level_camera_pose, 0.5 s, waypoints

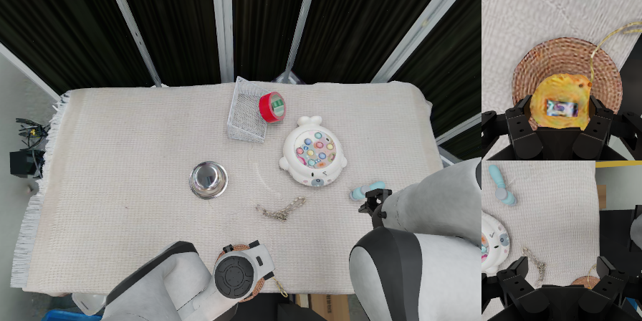R 261 570 53, 0 100 -4, -9 -4 -100, 85. L -14 823 -28, 0 100 0, 42 0 -91, 66. Camera 859, -1 93 36, 100 1 0
R565642263500600496491496400085 L497706243500600500542500409066

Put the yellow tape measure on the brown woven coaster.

L496707243500600500542500409085
